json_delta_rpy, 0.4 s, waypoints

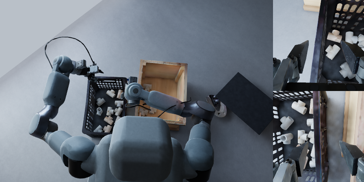R 377 86 277, 17 16 -97, 2 -99 -16, 52. L 517 257 270, 11 -60 -79, -99 -13 -4, 51. Camera -13 6 1585, 32 2 -95, 5 -100 -1

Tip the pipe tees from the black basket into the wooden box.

{"right": {"position": {"x": 0.8, "y": 21.0, "z": -32.9}, "rotation": {"roll": -9.1, "pitch": 3.7, "yaw": -0.2}, "grip": 0.50}, "left": {"position": {"x": 12.4, "y": -16.8, "z": -18.2}, "rotation": {"roll": 0.6, "pitch": 2.4, "yaw": -6.7}, "grip": 0.50}}
